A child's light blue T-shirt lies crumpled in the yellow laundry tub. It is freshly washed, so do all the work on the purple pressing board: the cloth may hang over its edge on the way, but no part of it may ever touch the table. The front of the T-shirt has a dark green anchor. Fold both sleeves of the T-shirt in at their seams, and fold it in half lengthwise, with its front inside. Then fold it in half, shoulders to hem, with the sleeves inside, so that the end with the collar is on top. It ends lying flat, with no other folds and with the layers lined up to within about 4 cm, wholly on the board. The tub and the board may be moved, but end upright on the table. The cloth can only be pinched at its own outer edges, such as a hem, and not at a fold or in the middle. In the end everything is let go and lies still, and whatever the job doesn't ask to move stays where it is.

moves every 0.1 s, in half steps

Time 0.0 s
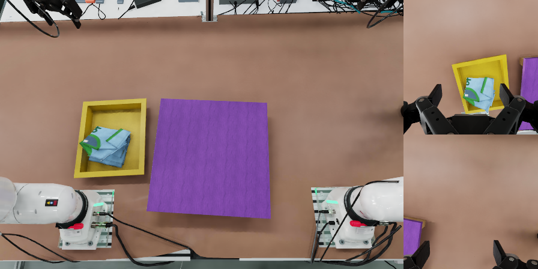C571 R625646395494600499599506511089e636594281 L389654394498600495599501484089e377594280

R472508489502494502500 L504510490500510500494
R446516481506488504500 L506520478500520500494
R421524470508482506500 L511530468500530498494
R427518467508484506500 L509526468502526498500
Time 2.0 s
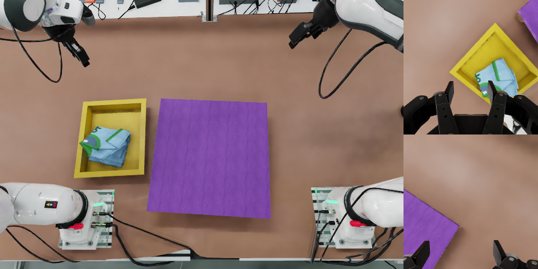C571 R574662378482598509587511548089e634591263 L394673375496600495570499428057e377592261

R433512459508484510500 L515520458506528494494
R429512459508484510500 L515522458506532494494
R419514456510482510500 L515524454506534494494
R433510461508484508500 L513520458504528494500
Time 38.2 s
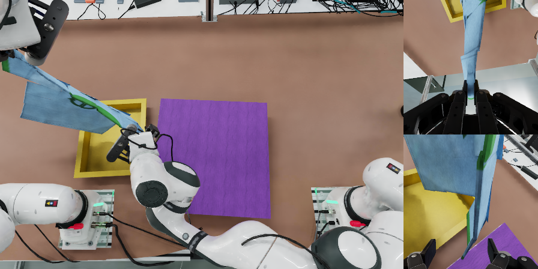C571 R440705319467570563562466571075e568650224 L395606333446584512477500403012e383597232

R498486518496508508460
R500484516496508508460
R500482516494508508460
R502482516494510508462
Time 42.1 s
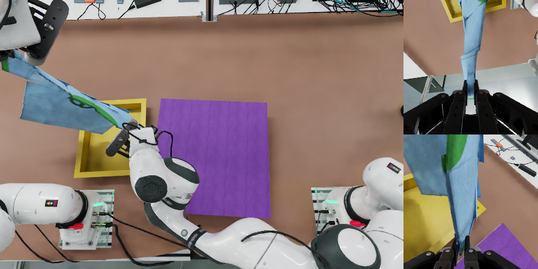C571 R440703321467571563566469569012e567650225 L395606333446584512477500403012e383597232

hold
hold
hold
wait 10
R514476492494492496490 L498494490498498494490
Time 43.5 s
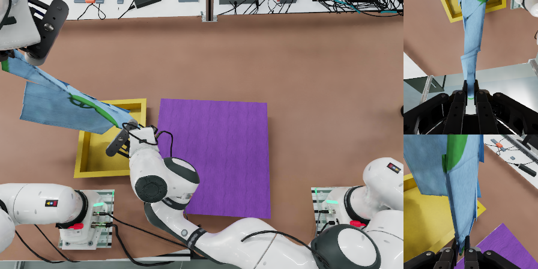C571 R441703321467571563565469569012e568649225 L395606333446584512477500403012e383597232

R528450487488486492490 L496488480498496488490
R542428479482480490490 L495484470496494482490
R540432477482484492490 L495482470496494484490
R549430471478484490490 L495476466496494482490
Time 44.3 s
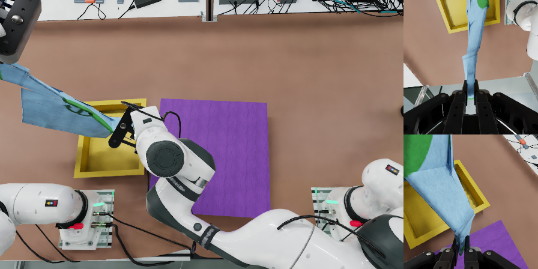C571 R450684316463582545548476584012e577628228 L393603327459591509482502402012e382597230

R550430477484484486490 L499478466494494482490
R556420477484482484490e551422537 L499476464494494480490
R546430483488486486490e545434535 L499480470494494484490
R548424481486484488490 L499478468494494482490
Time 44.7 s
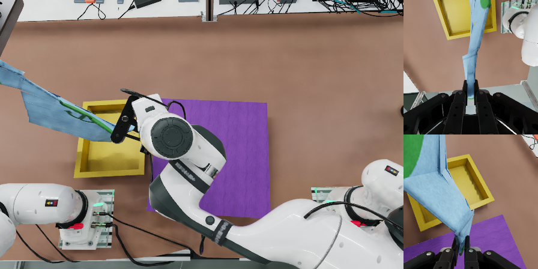C571 R456675313465587535539480590012e583619231 L392601323467594508484502401012e381598229

R550420479484482486490 L499478466492494482490
R554410479484480484490 L499476462492492480490
R544420485488484488490 L499480470494494484490
R542412485490484488490 L499478468494494484490
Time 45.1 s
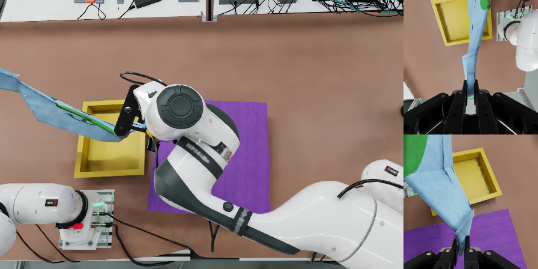C571 R462666310467592522528487595012e589611237 L392598319475597506487502401012e380598229

R546408485490482488490 L501480466494492482490
R550402483488480484490 L501478462492492480490
R542414489492486488490 L501482468494492484490
R546412489492488486490 L505486466494492482490
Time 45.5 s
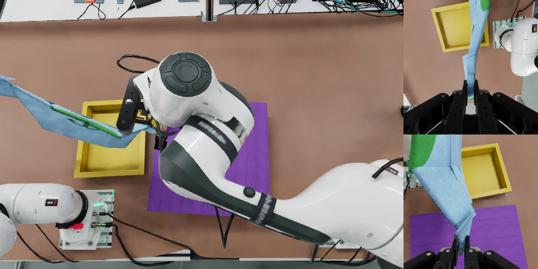C571 R468657305470595511517494598012e593607242 L391596315483598504488502401012e379598228

R550412489494488484490 L511490460494492480490
R558408485494488482490 L515492454492490478490
R546420493498492484490 L511494460494490482490
R550424487500494484490 L519502454494490482490
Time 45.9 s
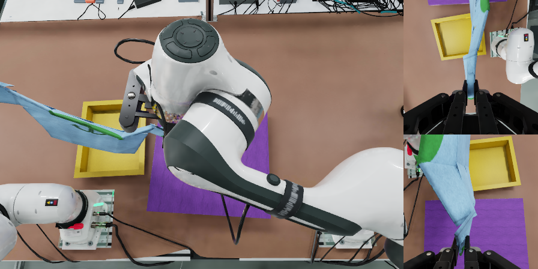C571 R476647301476597502509500600012e595604246 L392595310493600503489502401012e378599225

R556430481500496480490 L527510449492492482490
R565430471500496478490 L533520441492492478490
R552440479504498482490e504494524 L525524448492492484490
R554442477506502482490 L529534445492492482490
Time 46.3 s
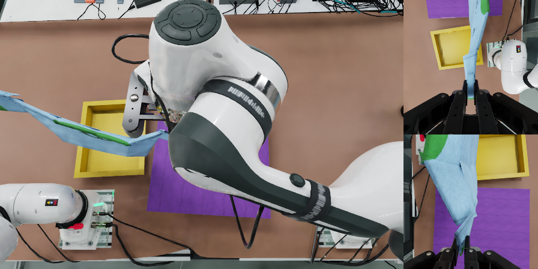C571 R483640295484599498504503600012e597603249 L396595304502600502490503401012e377601221

R561448469506504478490 L537544437492492480490
R571446459506508476490 L545550431492492478490
R557452469508510480490 L535544443492492484490
R559452465508512480490 L537548443494492482490
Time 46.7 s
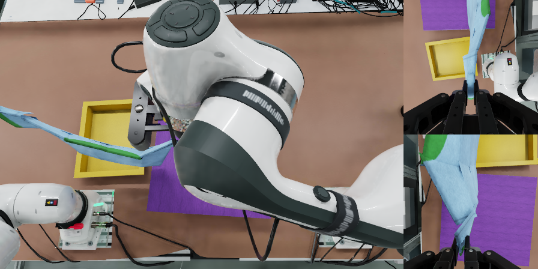C571 R491636288493600496501504600012e598602249 L402600296511599500491501400012e377606214

R565452461508512478490 L543550443494494480490
R573450453508512476490 L549554441494494476490
R559456465510512482490 L539546453496494482490
R561454461512512482490 L539546451496492480490
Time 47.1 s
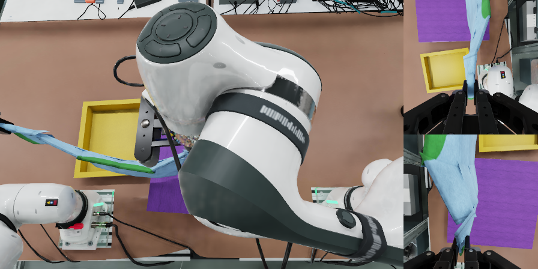C571 R499632280503600495501505600012e598602249 L408605288520598499491501400012e377611206

R567454459512512480490 L543548445496492480490
R575450451510512476490 L551550439496494476490
R561456465510512482490 L539544451496494480490
R561458463512512482490e506496504 L541544447496494482490
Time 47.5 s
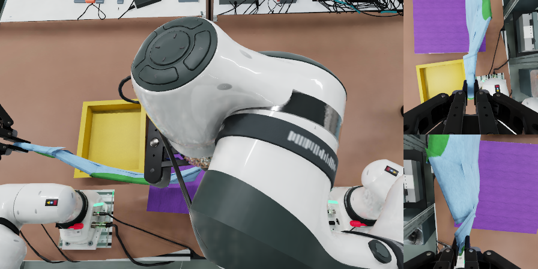C571 R508628272513599494500506600012e599602248 L414611280529596498491501400012e377619198

R565460461512512482490 L545544443496492480490
R573460449512512480490 L553544437494492480490
R559462461512512486490 L539536451496492484490
R561468459512514488490 L543536447496494486490
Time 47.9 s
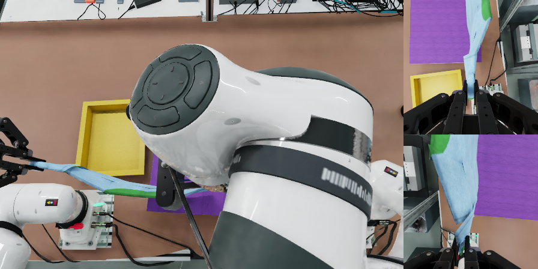C571 R516625264521598495500505600012e601601248 L420615272537593498491502400012e376627192

R565474457512514490490 L549534441496494488490
R573478447512514488490 L559534435494494488490
R579486441510512490490 L563534429494494492490
R581494440508512492490e592458580 L565532425496492494490
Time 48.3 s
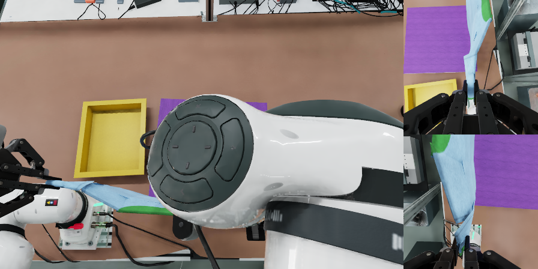C571 R525622255526597498501502600012e608598249 L428619263542591498491502400012e377635187

R577500443506512496490e592462614 L563528425496492496490
R573506441502512500490e585470642 L563526423496494498490
R575504439498512504490 L562524421494494500490
R573502447498512504490 L557524425494494500490
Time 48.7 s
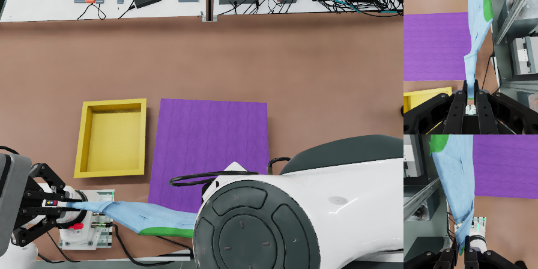C571 R535624244529596499502501600012e618594261 L439621254544590499492503400012e378643184

R567514453500510504490 L553530425492494502490
R555524461504512504490 L545534431492496502490e482540486
R545528469508512504490e549498545 L537536437492496502490e476536488
R530524481510512504490e542496521 L527532447490496500490
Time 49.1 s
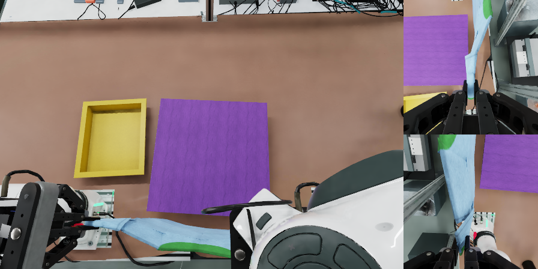C571 R544626236529595496500504600012e624593273 L446625247543590500492504400012e379648182

R516526498510514506490 L515534458490496500490
R504528508510516506490 L507534468490496498490
R500528514508516504490e528496499 L504534474492498498490e450520493
R500524518508516504490e528496497 L504532478492498498490e444518495
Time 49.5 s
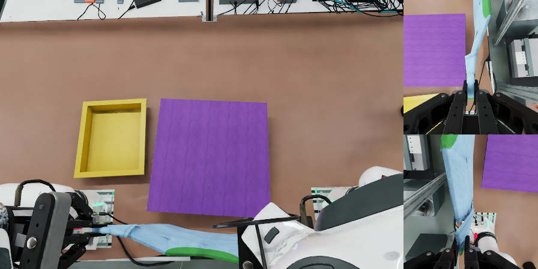C571 R547631233529596498500503600012e628593273 L448629243542591500493503400012e378652181

R500518518508516504490 L504530476492498498490
R498514514506514504490 L500528476492498498490
R498514510504512504490 L500526478492496498490
R498514510504512504490 L502526480494496498490e444512499
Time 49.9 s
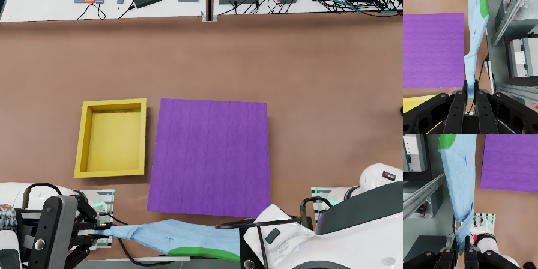C571 R547635233528596499500501600012e631592273 L449632242542591499492503400012e374653180

R498510512504514504490 L504520482494496498490e440506501
R496504516504514502490 L502516480494496498490
R496498518504516504490e512498496 L496510480492496498490
R494494518504516504490 L494506484492496500490
